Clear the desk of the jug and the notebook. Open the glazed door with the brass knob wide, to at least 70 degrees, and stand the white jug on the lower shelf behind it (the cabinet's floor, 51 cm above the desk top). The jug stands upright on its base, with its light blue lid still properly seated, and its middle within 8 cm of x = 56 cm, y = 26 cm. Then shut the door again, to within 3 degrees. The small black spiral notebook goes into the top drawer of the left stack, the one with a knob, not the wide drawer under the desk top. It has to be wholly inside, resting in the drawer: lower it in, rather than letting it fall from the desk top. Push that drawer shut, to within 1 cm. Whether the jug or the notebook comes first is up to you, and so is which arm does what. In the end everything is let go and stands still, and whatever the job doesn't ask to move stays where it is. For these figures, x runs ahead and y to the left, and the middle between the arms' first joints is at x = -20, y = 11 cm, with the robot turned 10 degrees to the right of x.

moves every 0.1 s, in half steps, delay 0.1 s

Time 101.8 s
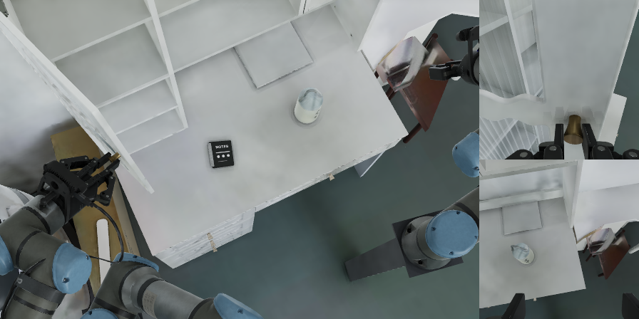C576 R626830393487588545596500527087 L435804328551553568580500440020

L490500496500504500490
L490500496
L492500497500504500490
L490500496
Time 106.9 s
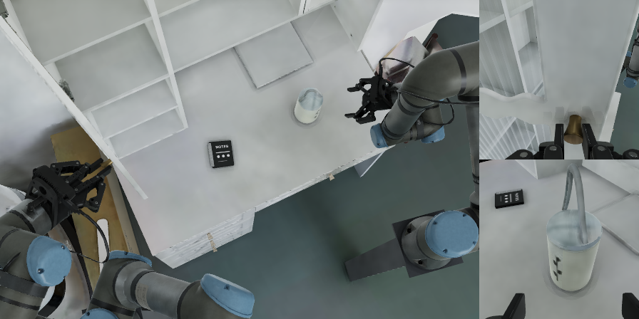C576 R589969419424564510513500599087 L431804325554553565577500436020

hold
R499502502
R493510507502504501500
R484518514503508502500
R474528519505512503500
R467532522506516506500
R463538521506520509500
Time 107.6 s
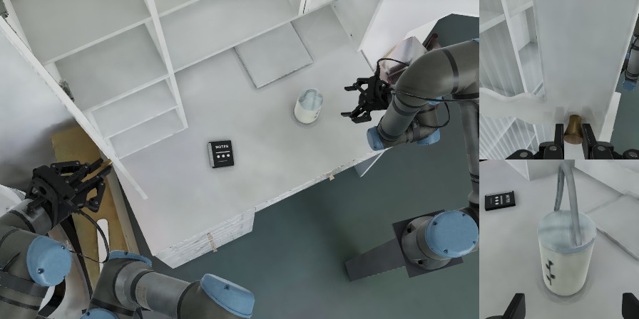C576 R586972421423562516518498598087 L431804325554553565577500436020

R462538519507522511500
R462536511508522514500
R463530503508524517500
R465526495508522521500
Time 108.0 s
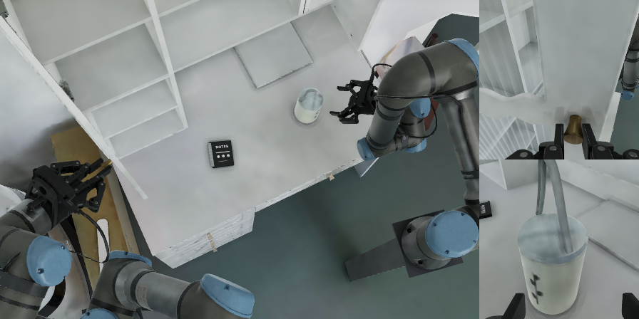C576 R579979424422555529532495595087 L431804325554553565577500436020

R469522485507522523500
R477518481504518524500
R480512476502516523500
R488508478503512521500
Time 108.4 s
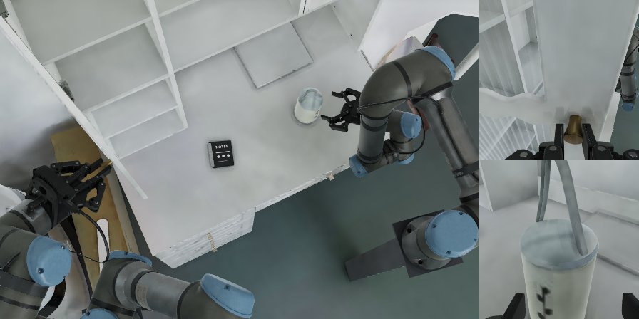C576 R573982422419543541544497590087 L431804325554553565577500436020

R492506479504510517500
R498504485501506510500
R498502492
hold
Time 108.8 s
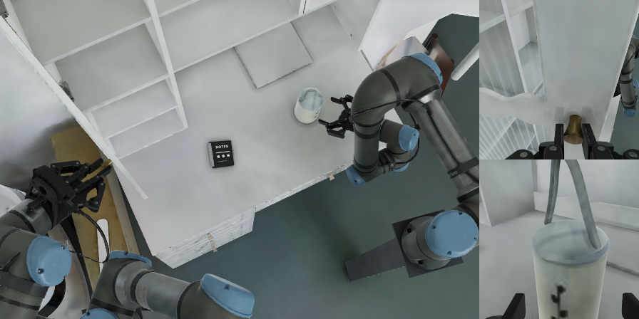C576 R572983419418534546549500587087 L431804325554553565577500436020

hold
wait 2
R490500505
R479500510
R474502514
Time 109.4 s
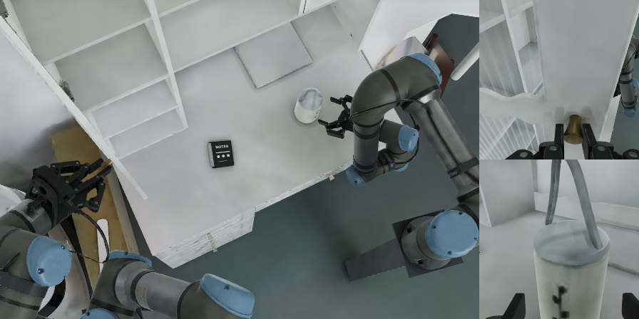C576 R571983419418534546549500587087 L431804325554553565577500436020

R476498516
R479498515
R479496515
R481496514
